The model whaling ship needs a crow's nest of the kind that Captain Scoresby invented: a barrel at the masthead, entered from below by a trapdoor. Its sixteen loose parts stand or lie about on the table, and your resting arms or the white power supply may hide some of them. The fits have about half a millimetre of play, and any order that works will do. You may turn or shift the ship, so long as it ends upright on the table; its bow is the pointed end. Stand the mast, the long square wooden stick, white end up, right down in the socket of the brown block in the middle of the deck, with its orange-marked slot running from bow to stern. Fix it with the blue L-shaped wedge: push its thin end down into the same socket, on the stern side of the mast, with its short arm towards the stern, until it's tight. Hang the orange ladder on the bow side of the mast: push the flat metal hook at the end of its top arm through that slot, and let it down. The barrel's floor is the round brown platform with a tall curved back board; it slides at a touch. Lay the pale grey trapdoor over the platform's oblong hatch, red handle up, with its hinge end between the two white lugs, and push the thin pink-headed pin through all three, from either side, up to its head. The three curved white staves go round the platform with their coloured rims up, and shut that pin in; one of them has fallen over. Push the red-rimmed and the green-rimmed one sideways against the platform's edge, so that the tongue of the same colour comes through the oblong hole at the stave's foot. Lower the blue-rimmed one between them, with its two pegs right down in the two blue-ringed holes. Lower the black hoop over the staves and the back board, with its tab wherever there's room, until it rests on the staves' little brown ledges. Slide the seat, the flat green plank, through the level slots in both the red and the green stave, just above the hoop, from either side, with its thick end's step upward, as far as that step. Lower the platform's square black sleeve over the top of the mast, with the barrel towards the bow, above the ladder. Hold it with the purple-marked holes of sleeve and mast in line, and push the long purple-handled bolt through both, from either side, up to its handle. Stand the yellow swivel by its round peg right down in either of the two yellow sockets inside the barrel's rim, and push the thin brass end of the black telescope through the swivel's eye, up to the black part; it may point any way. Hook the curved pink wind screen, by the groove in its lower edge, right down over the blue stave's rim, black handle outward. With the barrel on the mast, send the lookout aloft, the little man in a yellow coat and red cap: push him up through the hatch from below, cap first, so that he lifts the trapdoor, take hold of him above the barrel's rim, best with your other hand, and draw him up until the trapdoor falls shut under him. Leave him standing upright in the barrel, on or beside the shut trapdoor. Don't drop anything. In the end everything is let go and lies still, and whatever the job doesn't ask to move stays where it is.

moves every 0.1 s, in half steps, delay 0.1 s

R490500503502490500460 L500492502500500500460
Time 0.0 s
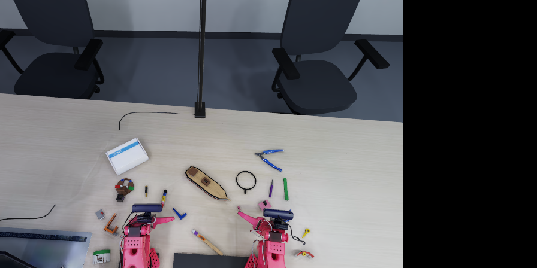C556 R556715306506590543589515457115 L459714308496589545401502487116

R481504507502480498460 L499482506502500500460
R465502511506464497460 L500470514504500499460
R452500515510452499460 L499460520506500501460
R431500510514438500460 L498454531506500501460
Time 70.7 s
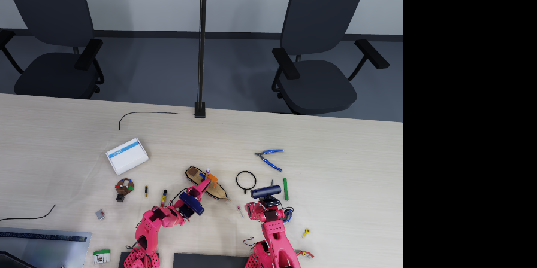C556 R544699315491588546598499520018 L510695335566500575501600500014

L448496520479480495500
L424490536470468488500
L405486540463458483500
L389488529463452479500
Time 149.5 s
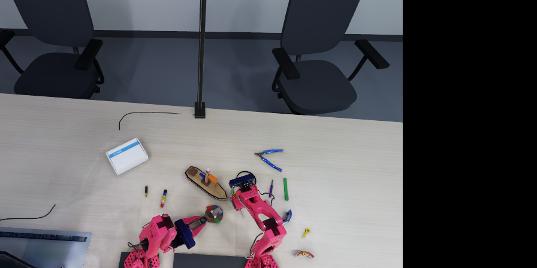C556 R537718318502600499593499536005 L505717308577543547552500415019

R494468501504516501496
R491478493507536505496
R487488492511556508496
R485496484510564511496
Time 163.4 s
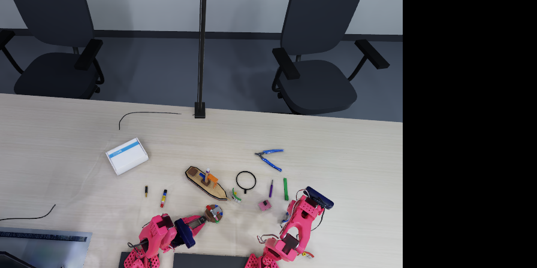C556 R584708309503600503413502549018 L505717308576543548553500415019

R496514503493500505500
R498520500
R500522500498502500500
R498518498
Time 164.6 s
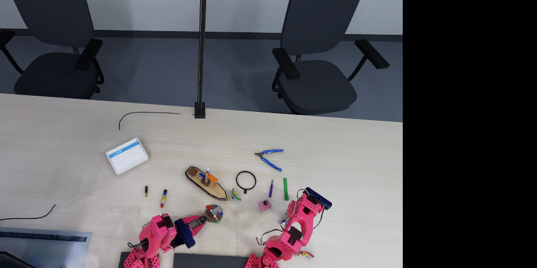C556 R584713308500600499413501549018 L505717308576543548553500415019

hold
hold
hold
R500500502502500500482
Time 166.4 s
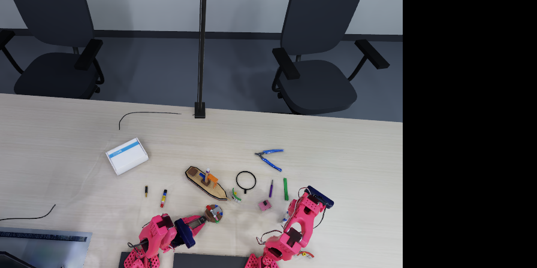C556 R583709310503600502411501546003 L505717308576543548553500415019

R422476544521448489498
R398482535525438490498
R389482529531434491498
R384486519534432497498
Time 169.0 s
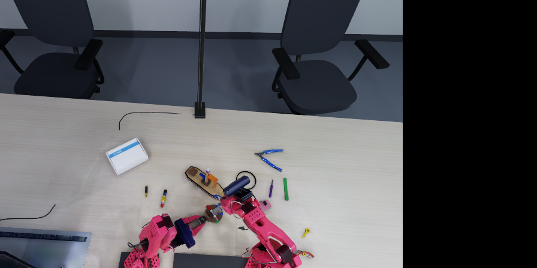C556 R524701323471584546422507438003 L505717308576543548553500415019

R502500498466500479498
R502504498462502475498
R501512496462502473498
R503520493464500477498
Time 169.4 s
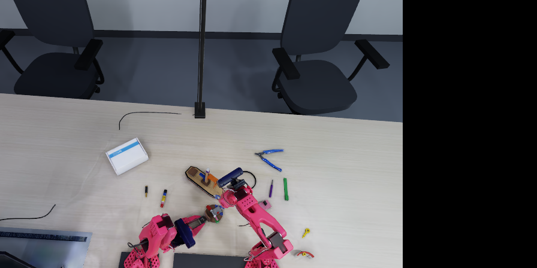C556 R524703323488597522422504437003 L505717308576543548553500415019

R505526491468500478498
R505526491473500482498
R505522493480500487498
R503516495489500494498
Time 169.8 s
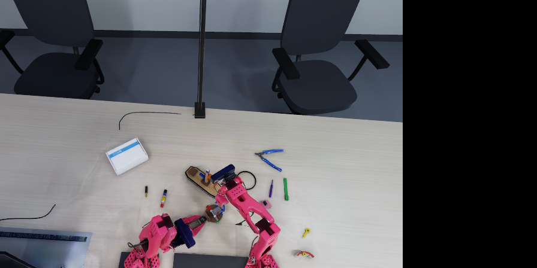C556 R524708322500600504423502437003 L505717308576543548553500415019

R503514495495500497498
R503508495
R501504496
R501504496
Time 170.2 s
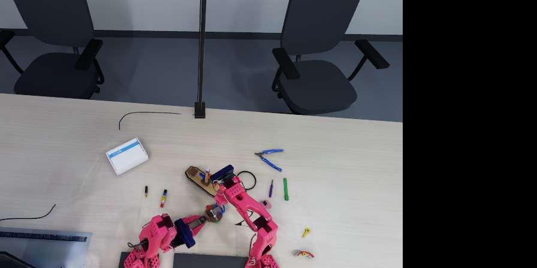C556 R525709321501600502423502437003 L505717308576543548553500415019

R503502495
R504502497
R503502495
hold
hold
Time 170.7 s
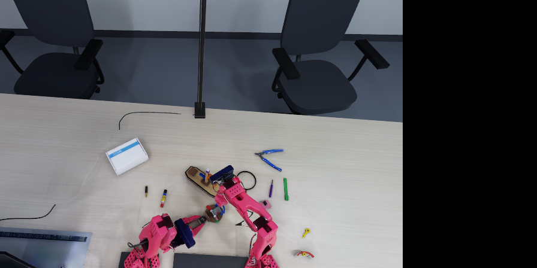C556 R525710321501600501423502436003 L505717308576543548553500415019

R504502501
R507502503498502498498
R506506501
R504508499
R502510502
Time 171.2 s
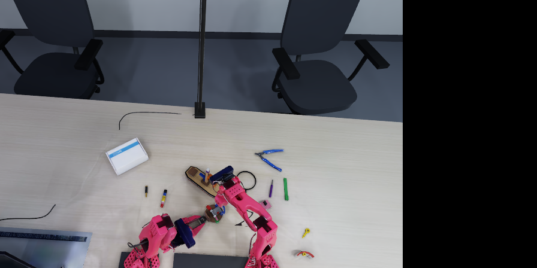C556 R525711321502600501423502436003 L505717308576543548553500415019

R504512501
R502510498
R498510498
R501512496498500498498
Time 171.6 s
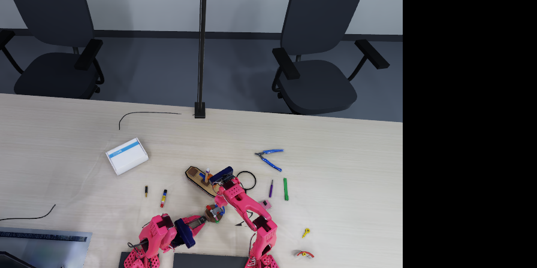C556 R525713321501600501423502437003 L505717308576543548553500415019

R503510495495500497498
R505508493495500497498
R505510493493500497498
R505508493495500497498
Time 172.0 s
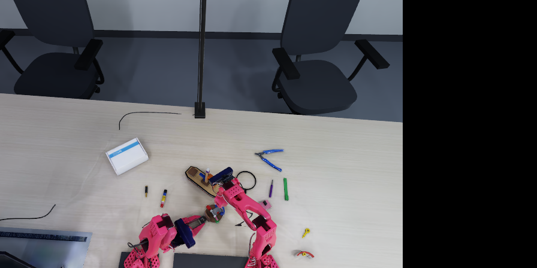C556 R525713321502600501422502437003 L505717308576543548553500415019

R505506493495500497498
R505506493
R505506493
R505506493
R503506495
R503506495
R503504495
R503504495
R500500500500500500498
R500500500
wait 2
R500500500500500500514
R500500498500500500508
R500500500500500500505
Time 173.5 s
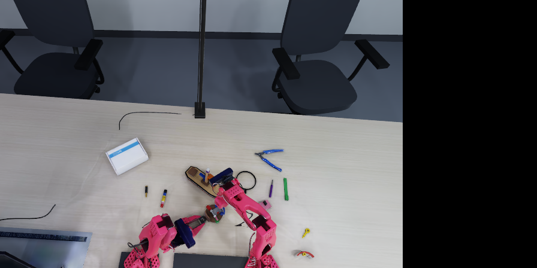C556 R526716319505600495422501437011 L505717308576543548553500415019

R494488511507500505500
R493490509507500503500
R495494507
R499498504
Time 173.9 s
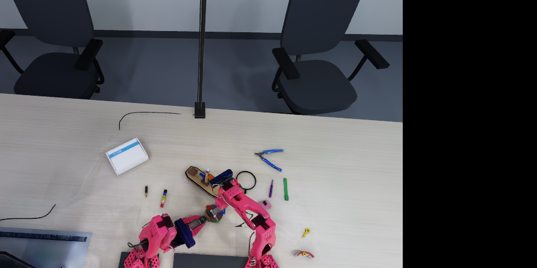C556 R526715319504600496422501437011 L505717308576543548553500415019

hold
R496496503
R494492503
R494486503
R496482501
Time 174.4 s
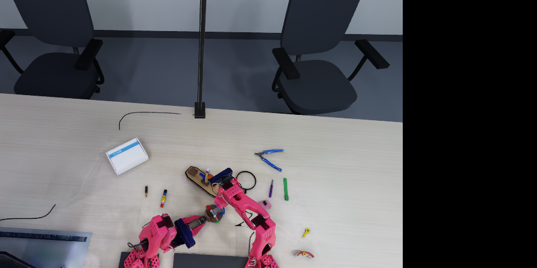C556 R525714321503600499423501437011 L505717308576543548553500415019

R499472504502502500500
R503462504502504502500
R532472509500524500500
R559486517500544500500
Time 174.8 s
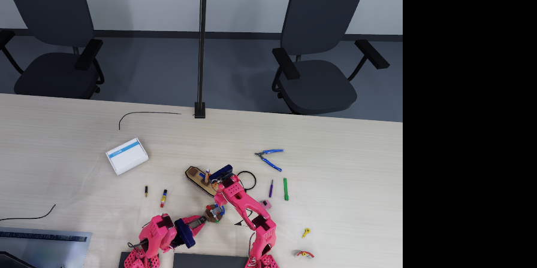C556 R526708321503600499420502441011 L505717308576543548553500415019

R590496519498564500500
R603498513500572500500
R611498502500580500500
R612498491500584500500
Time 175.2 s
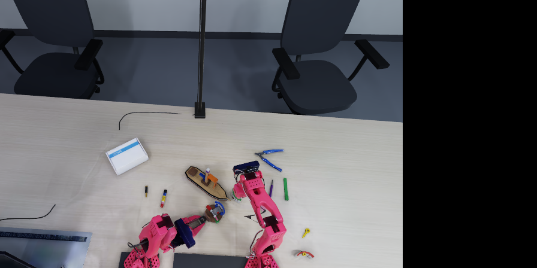C556 R547706325502600498401502489011 L505717308576543548553500415019

R612500477500586500500
R608500464500586500500
R598502449502586500500
R590502442502586500500
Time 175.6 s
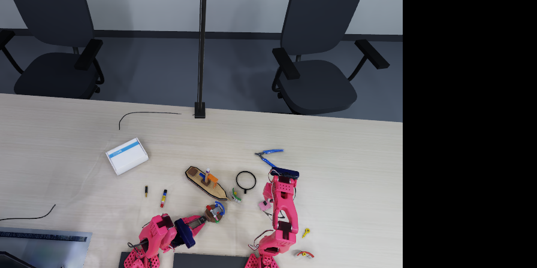C556 R570706318501600499414501551011 L505717308576543548553500415019

R577504430500586500500
R567504423500586500500
R554504417500586500500
R546504414502588500500
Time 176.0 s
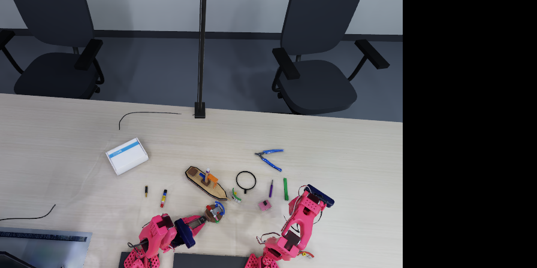C556 R584706302500600499462501592011 L505717308576543548553500415019

R531506412500586500500
R521508412500584500500
R509508426500570500500
R501506439500558500500
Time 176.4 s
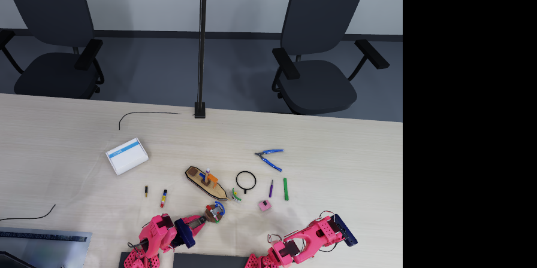C556 R590707285500600499520501598011 L505717308576543548553500415019

R500504458500542500500
R498504472500528500500
R498504486500514500500
R499504494
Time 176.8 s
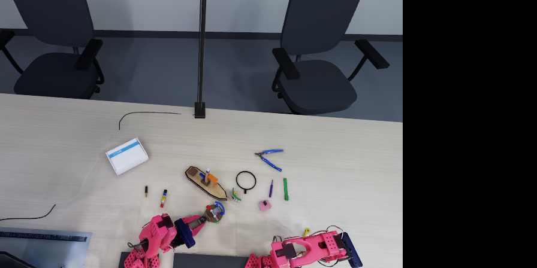C556 R590707279499600499540501592011 L505717308576543548553500415019

hold
hold
hold
hold
hold
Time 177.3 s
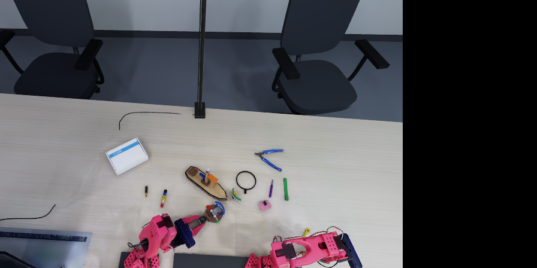C556 R589707279499600499540501591011 L505717308576543548553500415019

hold
hold
R501504504500500500507
R499508506500500502507
R499516508500500502505
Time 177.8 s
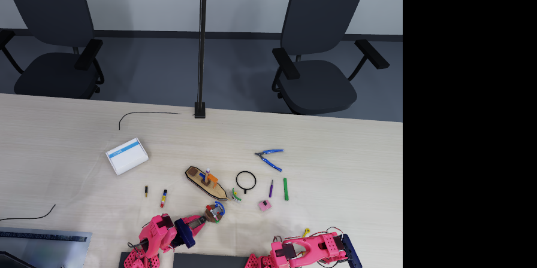C556 R590708279500600499542501591016 L505717308576543548553500415019

R501520510
R499514508
R499512504
R499514504
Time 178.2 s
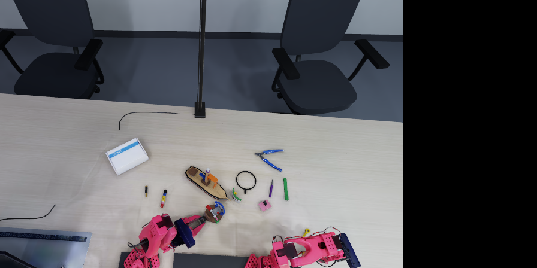C556 R591711280502600500543500590018 L505717308576543548553500415019

R497516505
R498512502
R498508500
R497504496
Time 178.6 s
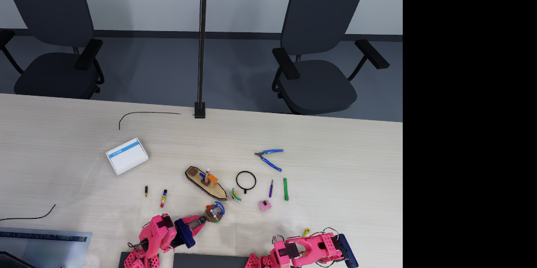C556 R591713280502600500543500590018 L505717308576543548553500415019

R497500496500498498500
R497498496
R497500494
hold
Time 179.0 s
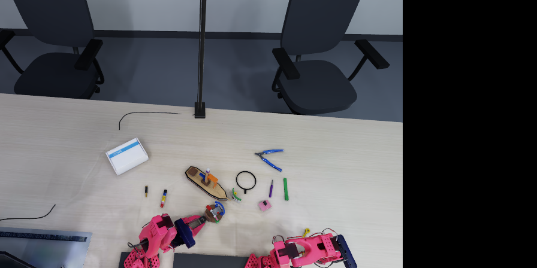C556 R590713279501600499543500590018 L505717308576543548553500415019

hold
hold
hold
R500500500500498500483
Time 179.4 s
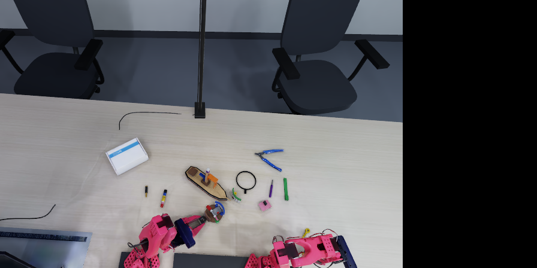C556 R590713279501600499543500590018 L505717308576543548553500415019

R500500500500498500483
R500500500500500500492
hold
hold
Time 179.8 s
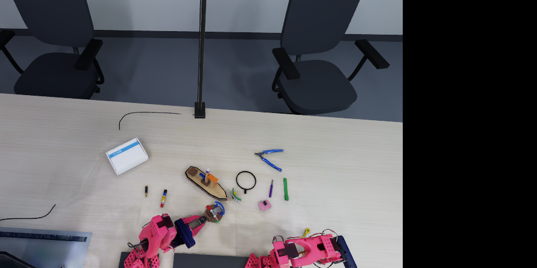C556 R590713279501600499542500591003 L505717308576543548553500415019

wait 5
R500490500
R502480500
R498474512500490502498
R496472527500478500498
R482486553500452500498
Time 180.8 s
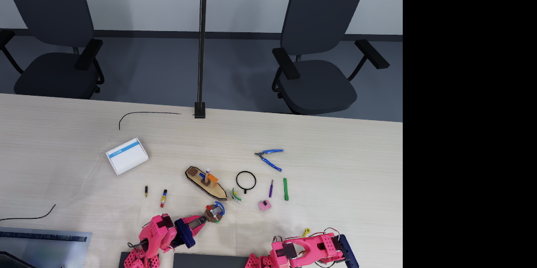C556 R589709281500600499537501593003 L505717308576543548553500415019

R470496571500434502498
R453500578498422502498
R441502578498416500498
R431502565498416500498
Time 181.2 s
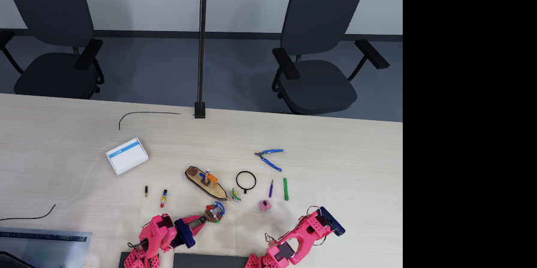C556 R579709299502600501476500597003 L505717308576543548553500415019

R425502556498416500498
R425502541498422500498
R427502529498430500498
R436502518498442500498
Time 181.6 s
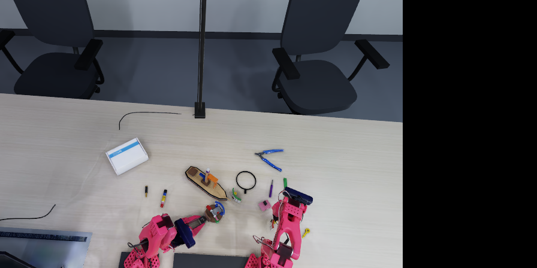C556 R565709307501600501434500575003 L505717308576543548553500415019

R445502510500450500498
R466514503498468500498
R483526496494484501498
R491522497496490501498
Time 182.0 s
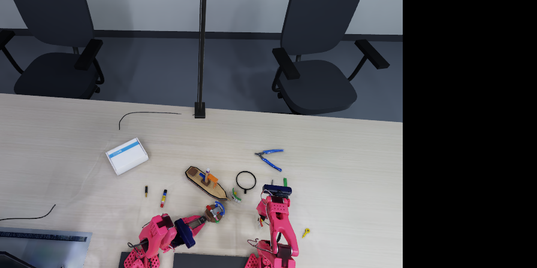C556 R558711308501600501419500558003 L505717308576543548553500415019

R494516499498494500498
R496510501
R498506498
R498504498
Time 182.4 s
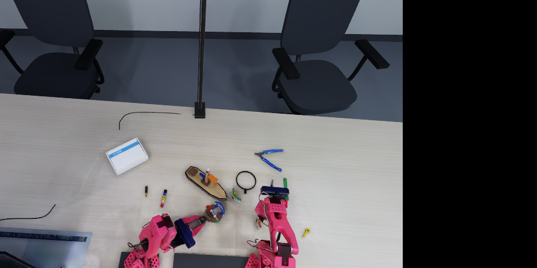C556 R558713308501600501418500557003 L505717308576543548553500415019

hold
hold
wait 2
R498500500500496500514
R498500500498498500508
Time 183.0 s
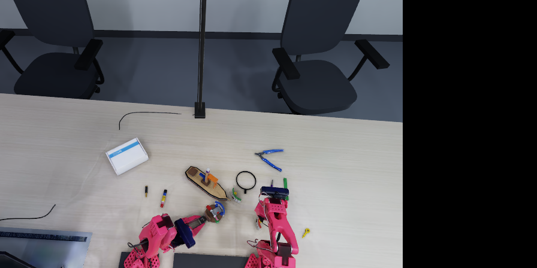C556 R558713308501600501417500556005 L505717308576543548553500415019

R498500500500498500505
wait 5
R500498502500502500500
R498494502
R497482505
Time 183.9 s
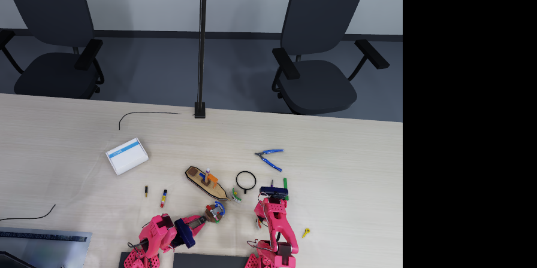C556 R557714308501600500417501555011 L505717308576543548553500415019

R497472507504502499500
R499466504506504499500
R500462502508504499500
R503452506522502499500
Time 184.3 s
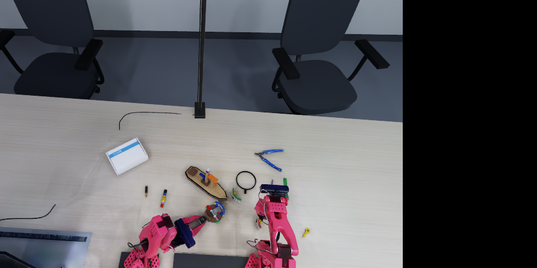C556 R557708308501600502416500555011 L505717308576543548553500415019

R505444507536502497500
R504452501536502497500
R504460497530502498500
R503472495520502499500
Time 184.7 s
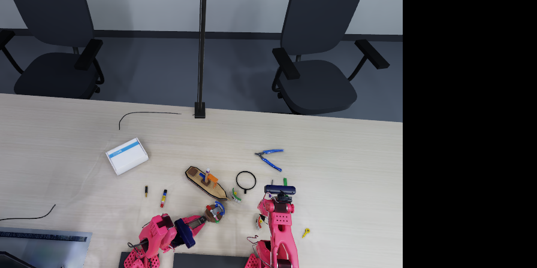C556 R557698309502596527416487553011 L505717308576543548553500415019

R503480495514502498500
R503488495506502499500
R504494497
R504498497
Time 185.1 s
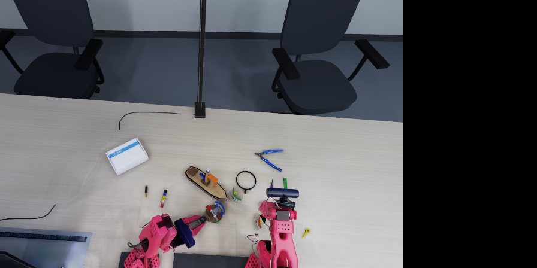C556 R557695309503594533416484552011 L505717308576543548553500415019

R504498499
R504498497
R504498497
hold
hold
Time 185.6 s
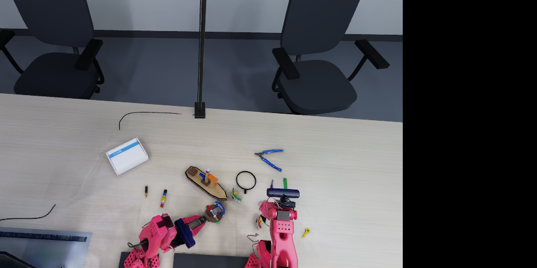C556 R557695309503594533416484552011 L505717308576543548553500415019

hold
hold
R498514500490502501507
R496526501482502503507
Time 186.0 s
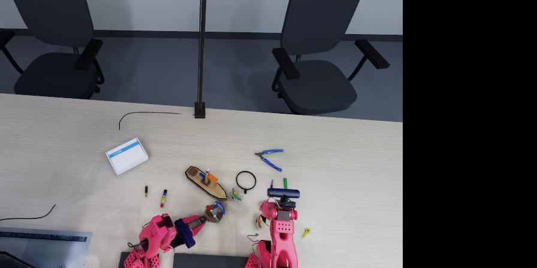C556 R557695309503594533416485553013 L505717308576543548553500415019

R496542501470504504505
R494552501462506506500
R494548501466506503500
R494540503474504502500
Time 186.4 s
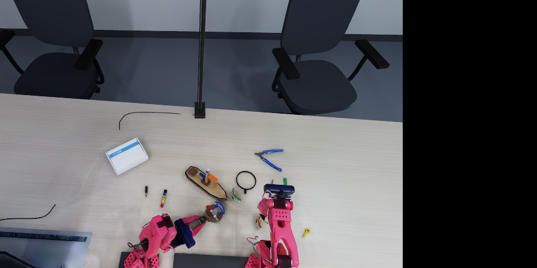C556 R557705309501600506419497559017 L505717308576543548553500415019

R494534501482502501500
R496528499490500501500
R498526498
R500526498498502500500
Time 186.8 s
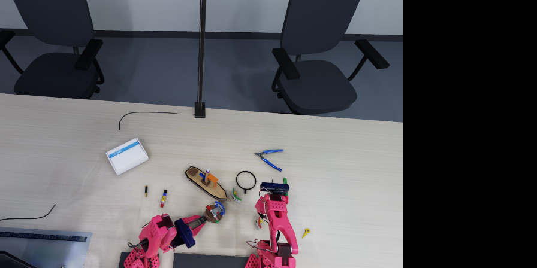C556 R557710309501600500420501560017 L505717308576543548553500415019

R498520498
R498516498498498500500
R500510498502498500500
R504504497
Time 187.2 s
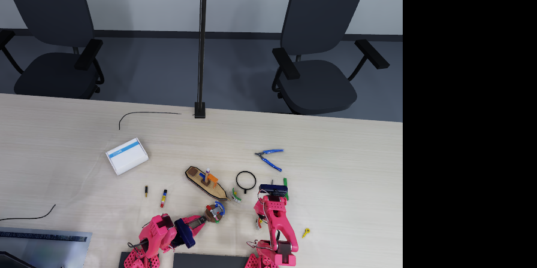C556 R557713309501600499420501560017 L505717308576543548553500415019

R504502497
R506502497
R502504498
hold
